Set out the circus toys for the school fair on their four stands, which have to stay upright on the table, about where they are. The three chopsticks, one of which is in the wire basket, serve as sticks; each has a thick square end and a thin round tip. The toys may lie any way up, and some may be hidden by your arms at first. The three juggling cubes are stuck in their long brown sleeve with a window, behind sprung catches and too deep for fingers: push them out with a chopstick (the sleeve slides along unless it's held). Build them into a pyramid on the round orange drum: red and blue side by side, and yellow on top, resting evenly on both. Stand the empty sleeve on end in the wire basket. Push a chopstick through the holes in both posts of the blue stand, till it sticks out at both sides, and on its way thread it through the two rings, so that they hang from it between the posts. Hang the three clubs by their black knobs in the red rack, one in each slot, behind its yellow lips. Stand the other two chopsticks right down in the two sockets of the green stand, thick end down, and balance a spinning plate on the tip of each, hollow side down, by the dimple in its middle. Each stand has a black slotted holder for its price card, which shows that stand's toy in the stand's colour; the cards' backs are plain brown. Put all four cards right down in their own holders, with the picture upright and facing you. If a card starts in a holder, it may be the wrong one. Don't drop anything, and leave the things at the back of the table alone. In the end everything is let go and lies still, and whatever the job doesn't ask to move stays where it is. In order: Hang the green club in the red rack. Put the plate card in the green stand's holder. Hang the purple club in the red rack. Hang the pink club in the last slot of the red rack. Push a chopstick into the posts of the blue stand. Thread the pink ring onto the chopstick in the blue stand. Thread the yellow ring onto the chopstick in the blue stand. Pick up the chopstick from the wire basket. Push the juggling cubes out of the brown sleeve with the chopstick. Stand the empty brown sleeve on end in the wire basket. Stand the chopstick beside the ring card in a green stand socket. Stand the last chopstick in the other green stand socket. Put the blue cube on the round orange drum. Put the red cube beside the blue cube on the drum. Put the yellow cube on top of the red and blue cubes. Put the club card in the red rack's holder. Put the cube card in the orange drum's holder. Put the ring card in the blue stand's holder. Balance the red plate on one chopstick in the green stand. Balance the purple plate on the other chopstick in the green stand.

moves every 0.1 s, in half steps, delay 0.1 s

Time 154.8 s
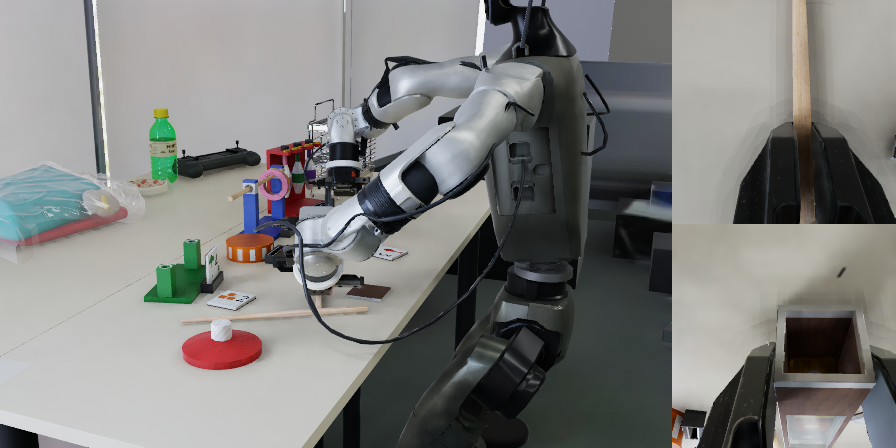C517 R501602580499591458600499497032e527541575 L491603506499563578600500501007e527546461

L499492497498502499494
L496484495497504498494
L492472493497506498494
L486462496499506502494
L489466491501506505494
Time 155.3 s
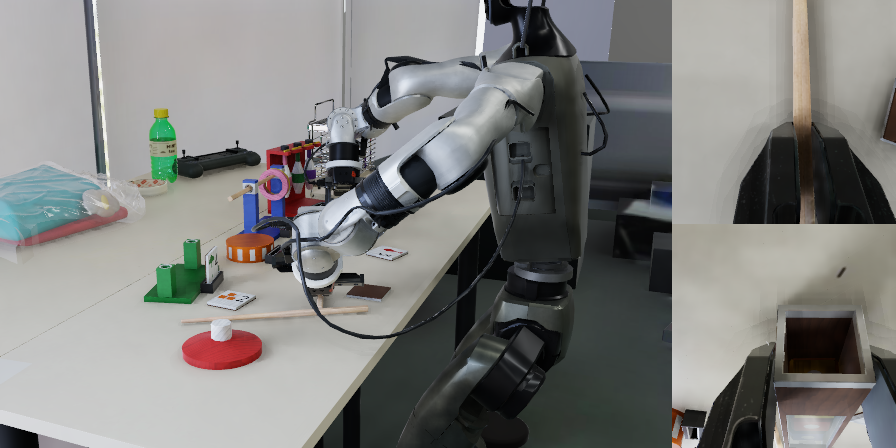C517 R501602580499591458600499497032e527541575 L492602503503567574600496500007e527545461

L491470488507504508494
L492474482508502509494
L491476479508502509494
L497478489507502511494
L501478498507502511494
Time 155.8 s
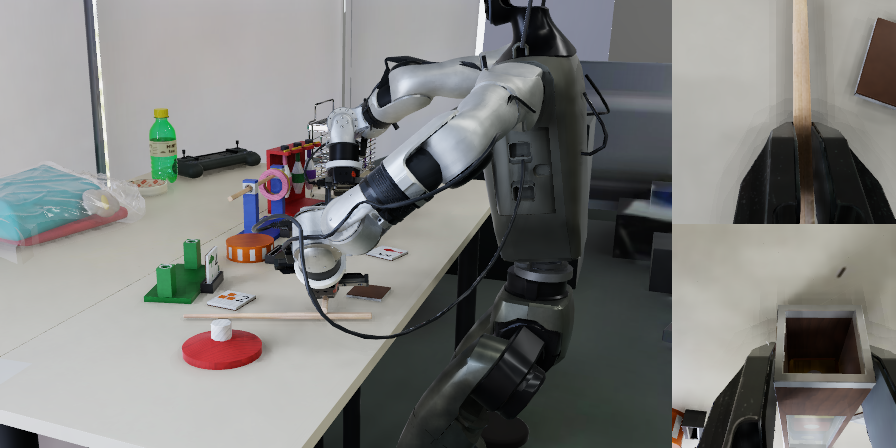C517 R501602580499591458600499497032e527541575 L494601498505568573600494498007e528543460

L497478505506502510494
L496478511508502509494
L497480512508502509494
L500482512508502509494
L502482513507502508494
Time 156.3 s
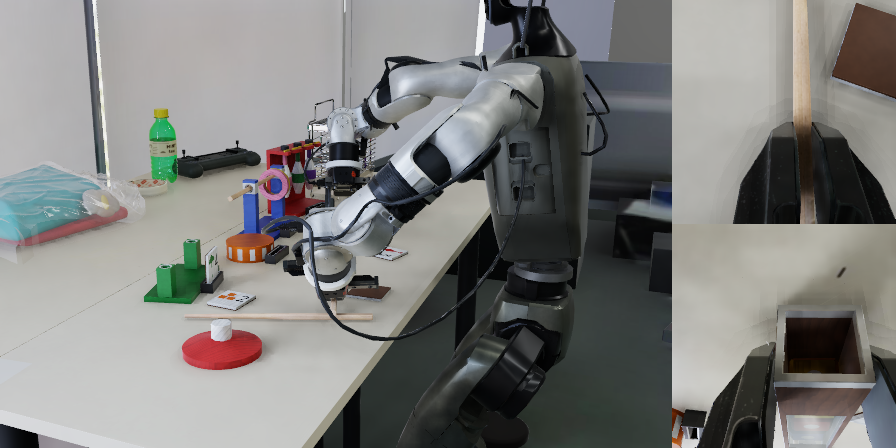C517 R501602580499591458600499497032e527541575 L496601496505568573600495498007e530541459

L503482511507502508494
L502482513507502508494
L495482513508502509494
L490482513507502508494
L488482512507502508494
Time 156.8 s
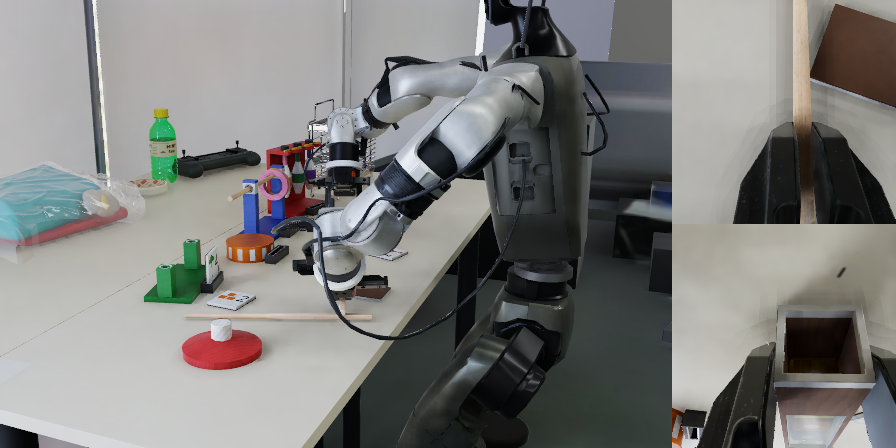C517 R501602580499591458600499497032e527541575 L499601496504568573600495498007e531540458

L490484510507502508494
L488484509505502507494
L488484509505502507494
L491486508506502506494
L492488507504500505494
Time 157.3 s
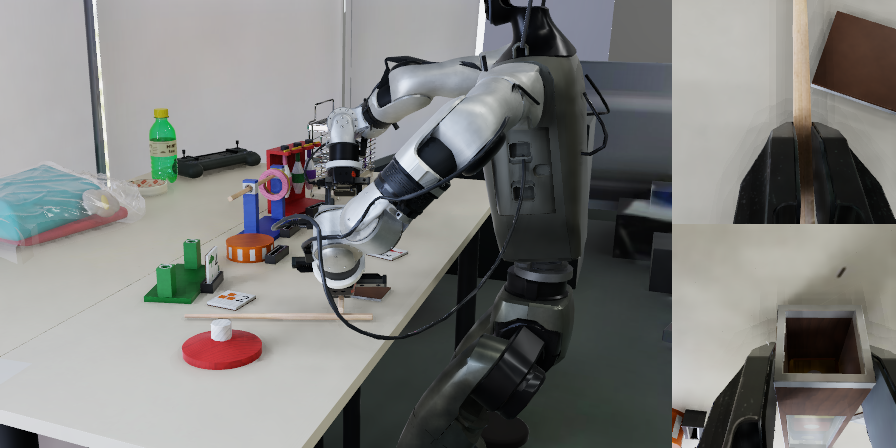C517 R501602580499591458600499497032e527541575 L498600497504567574600497498007e531539458

L493492505
L496496502
hold
hold
hold
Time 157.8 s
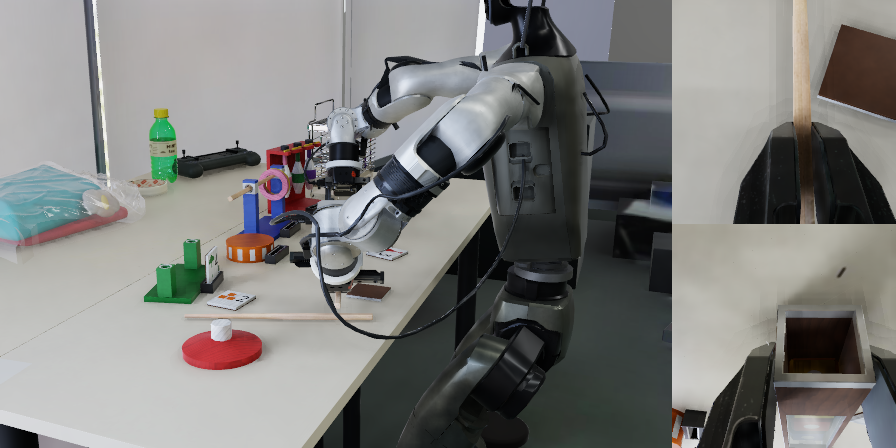C517 R501602580499591458600499497032e527541575 L498599498503566575600499498007e531539458

L500502504
L501502510
L504504514
L505506515
L505506515
L507504516
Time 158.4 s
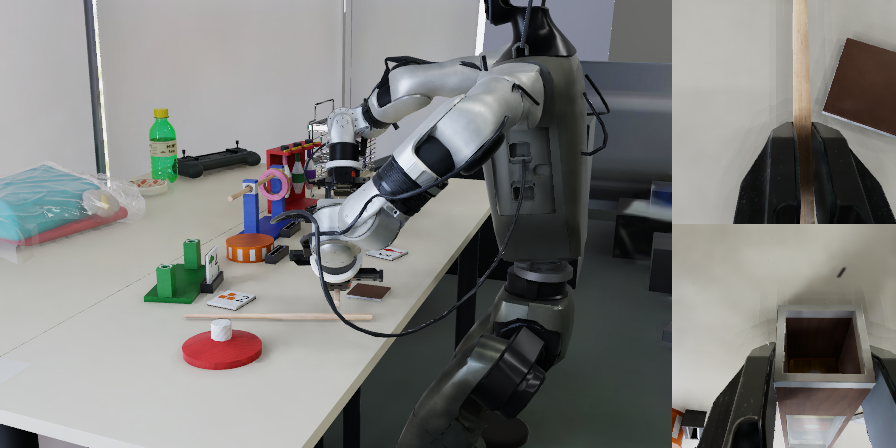C517 R501602580499591458600499497032e527541575 L497599500502566576600499499007e530539458

L507504516
L507504516
L505506515
L507506516500500500494
L507506520
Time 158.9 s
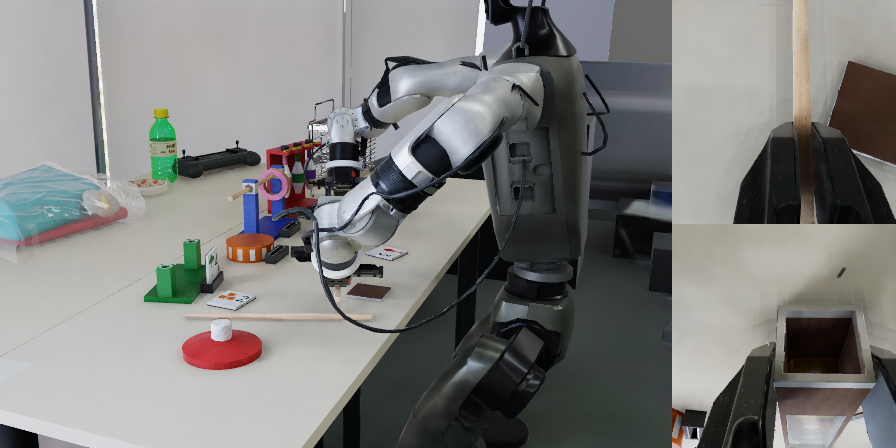C517 R501602580499591458600499497032e527541575 L497599504501565576600500499007e530539459

L508506526
L507506536
L508506546
L511506553
L512506555
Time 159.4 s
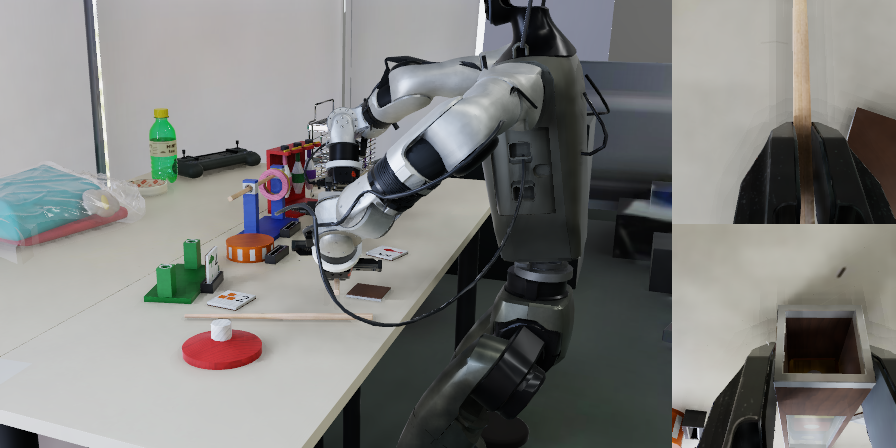C517 R501602580499591458600499497032e527541575 L497599511500565576600500500007e529540459

L511506557
L511506557
L510506559
L510506559
L510506559
